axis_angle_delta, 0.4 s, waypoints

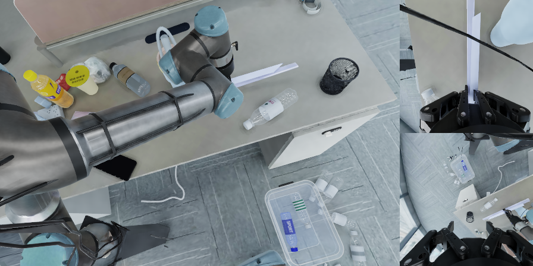R 371 -358 434, 50 -1 -87, -1 100 -2, 88. L 632 28 71, 5 -10 -99, 87 48 0, 14. Camera 215 -89 788, 30 21 -93, 28 -95 -13

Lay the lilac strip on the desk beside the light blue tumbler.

left position: -8.0 10.1 -3.1; rotation: 0.79 0.44 0.43 7.2; gripper: 0.0
